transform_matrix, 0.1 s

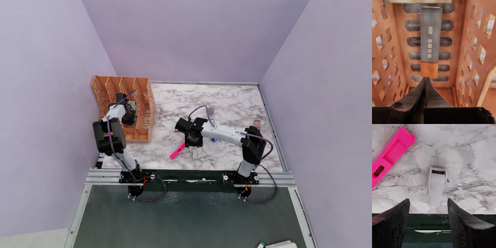R 165 -21 91, 24 0 -97, 4 -100 1, 47. L 328 385 47, 30 3 -95, -2 -100 -4, 0. Camera -180 34 939, 50 -1 -86, 1 -100 2
right matrix: 0.970 0.037 0.239 0.165 0.039 -0.999 -0.005 -0.021 0.239 0.014 -0.971 0.091; gripper: 0.047
left matrix: 0.955 -0.023 0.295 0.328 -0.032 -0.999 0.028 0.385 0.295 -0.036 -0.955 0.047; gripper: 0.000

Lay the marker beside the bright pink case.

right matrix: 0.913 0.310 0.267 0.190 0.293 -0.951 0.100 -0.005 0.285 -0.013 -0.958 0.101; gripper: 0.051
left matrix: 0.939 -0.012 0.345 0.337 -0.027 -0.999 0.038 0.386 0.344 -0.045 -0.938 0.062
